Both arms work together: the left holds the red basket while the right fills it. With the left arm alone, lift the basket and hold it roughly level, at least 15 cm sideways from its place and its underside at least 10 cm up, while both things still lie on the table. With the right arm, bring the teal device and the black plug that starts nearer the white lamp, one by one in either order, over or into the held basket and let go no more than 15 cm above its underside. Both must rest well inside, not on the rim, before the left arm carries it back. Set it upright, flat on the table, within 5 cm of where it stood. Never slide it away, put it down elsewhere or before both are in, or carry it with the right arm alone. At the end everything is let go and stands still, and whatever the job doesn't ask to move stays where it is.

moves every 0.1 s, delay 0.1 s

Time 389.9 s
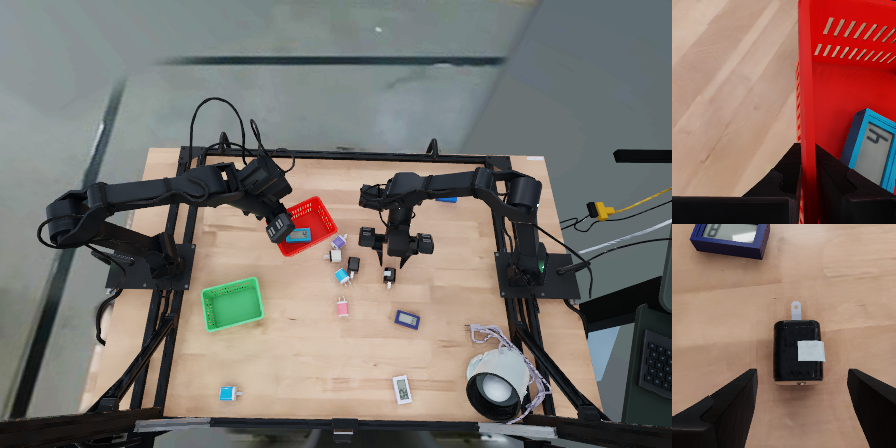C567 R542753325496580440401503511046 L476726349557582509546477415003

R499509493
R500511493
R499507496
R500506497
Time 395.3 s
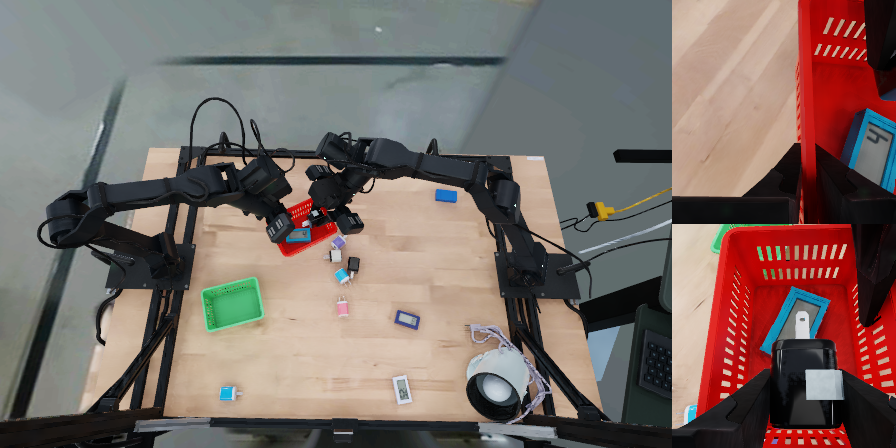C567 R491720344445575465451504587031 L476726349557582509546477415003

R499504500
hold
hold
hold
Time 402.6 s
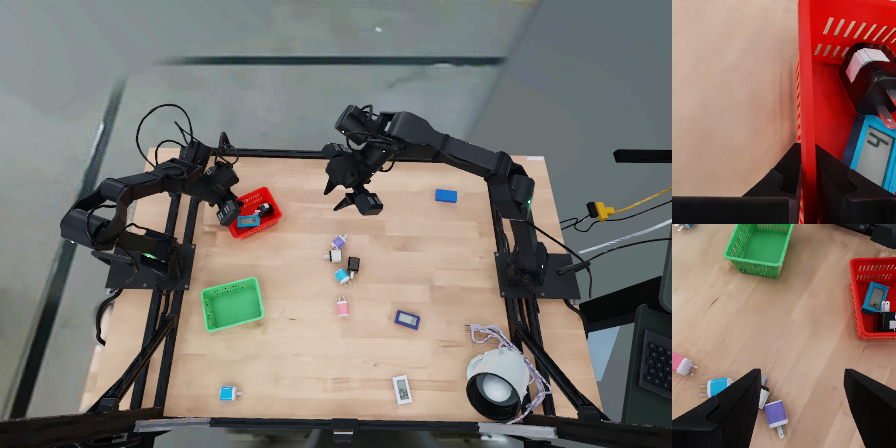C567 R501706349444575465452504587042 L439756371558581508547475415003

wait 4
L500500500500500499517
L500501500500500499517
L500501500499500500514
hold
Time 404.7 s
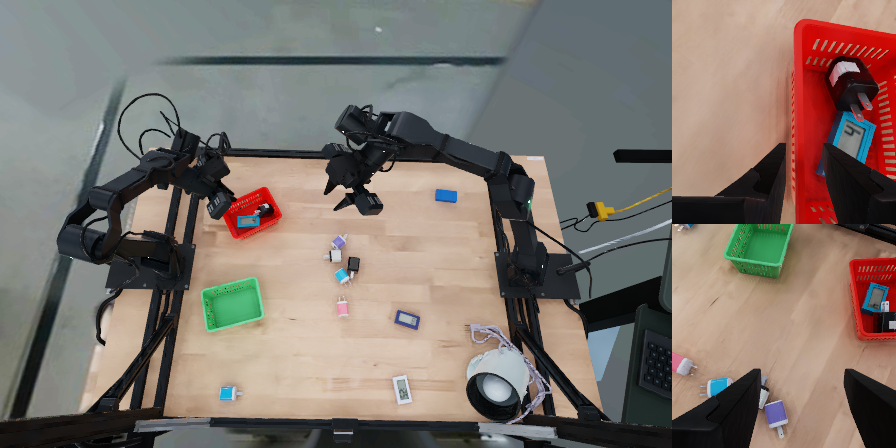C567 R501706349444575465452504587042 L435746371558581507547474416019

L496488501
L498494501
L499498500
hold
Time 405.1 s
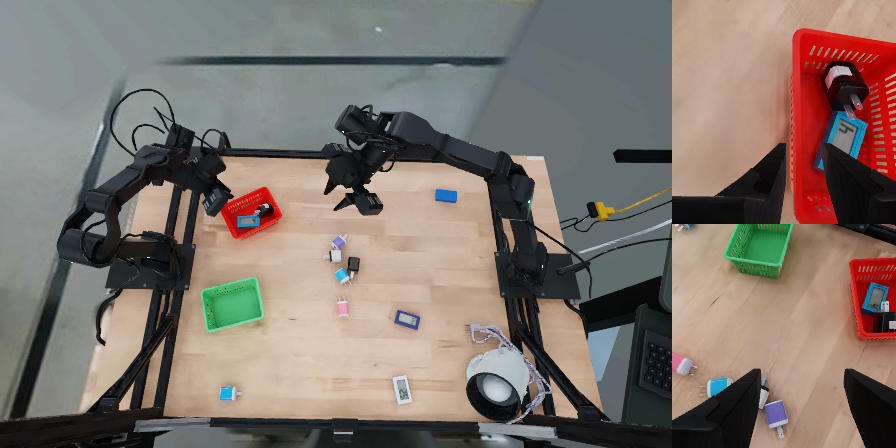C567 R501706349444575465452504587042 L434743371558581507547474416019

hold
hold
hold
hold
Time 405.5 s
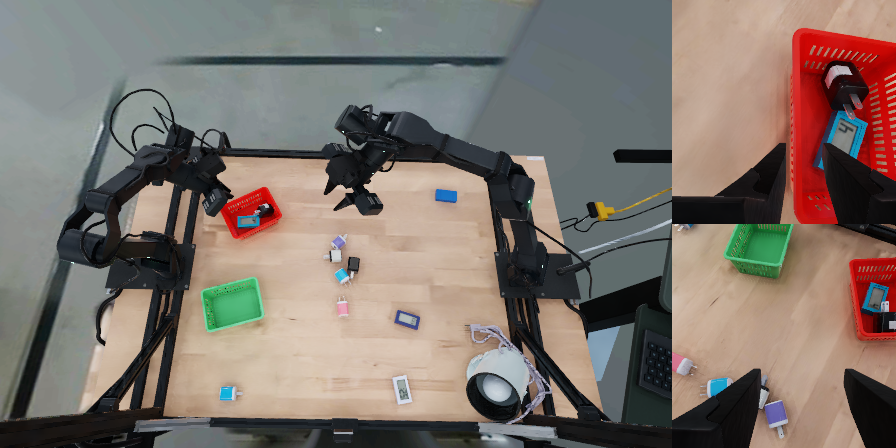C567 R501706349444575465452504587042 L434743371558581507547474415019

hold
hold
hold
hold
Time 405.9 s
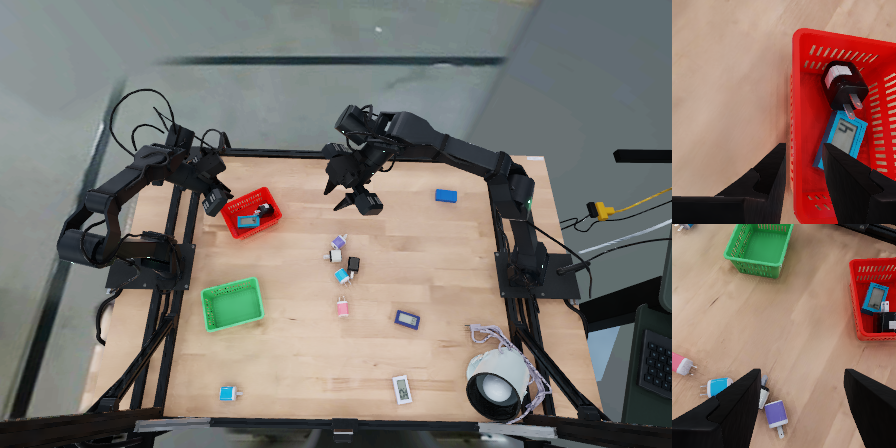C567 R501706349444575465452504587042 L434743371558581507547474415019

hold
hold
hold
hold
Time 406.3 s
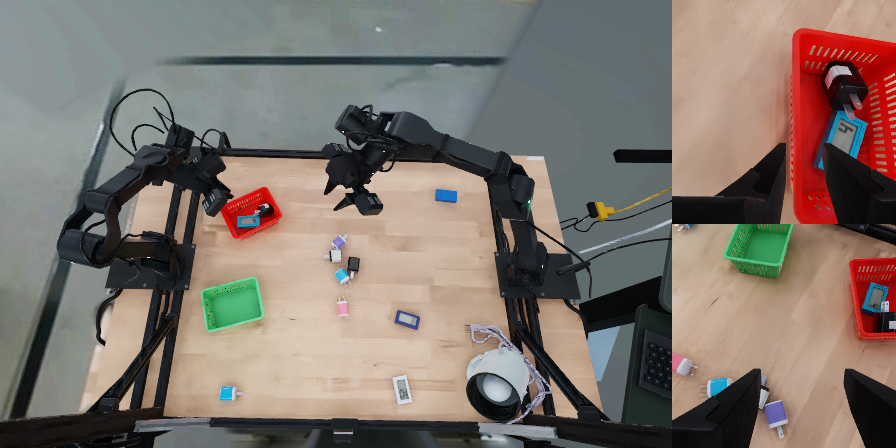C567 R501706349444575465452504587042 L434743371558581507547474415019

done
